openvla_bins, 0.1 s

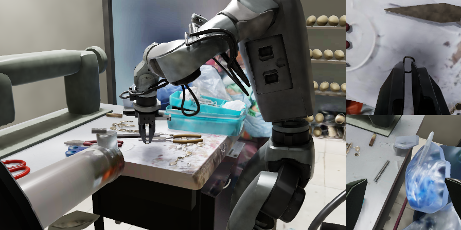R 58 -234 1145, -81 57 17, 2 -26 96, 82. L -64 62 810, -1 87 50, 100 -2 7, 7. Camera 311, 0 -96 -28

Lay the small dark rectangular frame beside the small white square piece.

128 128 128 128 128 128 255 128 128 128 128 128 128 0
